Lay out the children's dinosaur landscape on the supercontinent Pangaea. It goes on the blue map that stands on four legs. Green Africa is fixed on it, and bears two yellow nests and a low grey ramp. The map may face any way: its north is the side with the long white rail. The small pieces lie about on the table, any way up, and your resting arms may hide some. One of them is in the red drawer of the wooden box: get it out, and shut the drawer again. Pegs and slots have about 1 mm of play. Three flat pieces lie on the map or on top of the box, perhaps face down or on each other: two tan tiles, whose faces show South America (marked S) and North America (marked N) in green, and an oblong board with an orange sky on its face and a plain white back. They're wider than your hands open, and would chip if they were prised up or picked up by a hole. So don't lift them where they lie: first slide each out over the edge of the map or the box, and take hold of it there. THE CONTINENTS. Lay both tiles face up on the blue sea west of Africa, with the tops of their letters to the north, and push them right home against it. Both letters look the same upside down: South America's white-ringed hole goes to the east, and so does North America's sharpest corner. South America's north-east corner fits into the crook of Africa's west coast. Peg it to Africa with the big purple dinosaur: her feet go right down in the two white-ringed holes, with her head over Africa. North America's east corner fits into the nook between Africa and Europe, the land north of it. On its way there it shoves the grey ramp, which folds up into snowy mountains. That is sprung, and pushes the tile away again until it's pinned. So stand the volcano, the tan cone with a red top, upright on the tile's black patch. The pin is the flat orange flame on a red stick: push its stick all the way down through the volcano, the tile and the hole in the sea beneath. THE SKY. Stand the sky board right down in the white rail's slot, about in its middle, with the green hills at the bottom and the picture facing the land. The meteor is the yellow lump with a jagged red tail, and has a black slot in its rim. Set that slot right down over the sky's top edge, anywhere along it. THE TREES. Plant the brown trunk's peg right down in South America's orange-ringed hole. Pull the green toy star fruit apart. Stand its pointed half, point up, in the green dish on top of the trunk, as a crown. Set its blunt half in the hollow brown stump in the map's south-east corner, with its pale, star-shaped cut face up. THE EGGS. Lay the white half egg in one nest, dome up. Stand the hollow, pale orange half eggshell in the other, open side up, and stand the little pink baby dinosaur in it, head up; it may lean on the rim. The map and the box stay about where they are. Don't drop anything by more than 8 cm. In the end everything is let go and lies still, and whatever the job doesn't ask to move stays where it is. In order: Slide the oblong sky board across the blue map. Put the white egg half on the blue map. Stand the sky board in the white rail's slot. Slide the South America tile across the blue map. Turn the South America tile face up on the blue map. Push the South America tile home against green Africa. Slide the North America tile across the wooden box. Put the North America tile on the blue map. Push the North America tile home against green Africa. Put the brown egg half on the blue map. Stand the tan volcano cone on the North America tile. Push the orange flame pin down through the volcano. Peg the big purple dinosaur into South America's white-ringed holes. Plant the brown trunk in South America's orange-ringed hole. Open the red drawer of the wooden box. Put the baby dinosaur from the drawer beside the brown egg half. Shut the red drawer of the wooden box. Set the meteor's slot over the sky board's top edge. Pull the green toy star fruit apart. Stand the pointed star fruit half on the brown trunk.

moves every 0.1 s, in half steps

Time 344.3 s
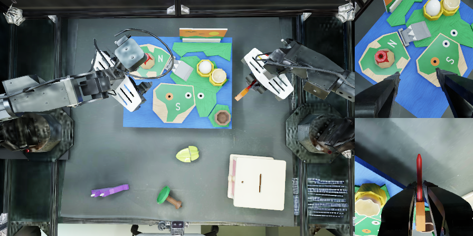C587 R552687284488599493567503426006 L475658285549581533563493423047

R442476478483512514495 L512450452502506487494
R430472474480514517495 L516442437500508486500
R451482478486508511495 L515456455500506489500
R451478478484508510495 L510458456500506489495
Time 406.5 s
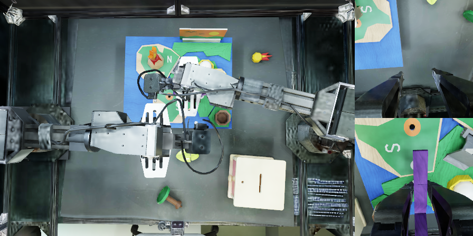C587 R506681278502600502503498600016 L483655244492600499500499400037

L557558489531504495500
L540540489523504495500
L540540489524504493500
L545544489526506492500
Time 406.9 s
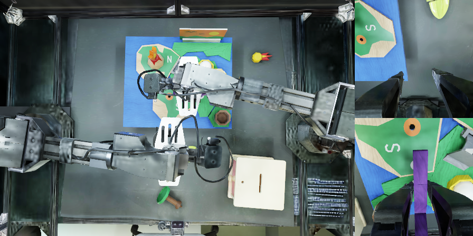C587 R506681278502600502503498600016 L490664241494599512497512401037

L554556487530508490500
L537536486521506493500
L536532485523508492500
L537532486524508490500
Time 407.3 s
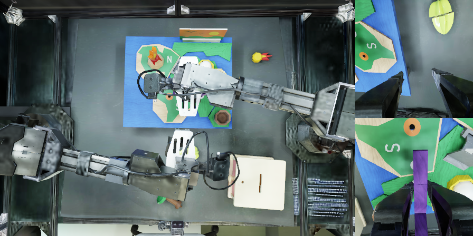C587 R506681278502600502503498600016 L496671238497597523492522403037

L538534485523508489500
L534528483520508489500
L524514490514506492500
L521508493513504493500
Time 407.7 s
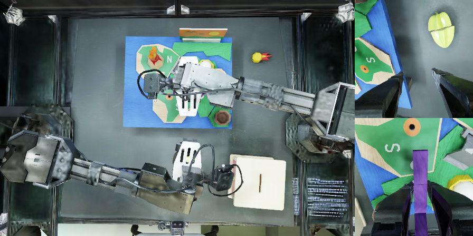C587 R506681278502600502503498600016 L501678235501595533487532406037

L518506496511504492500
L518506493511504492500
L516504493511504492500
L514506495511502494500
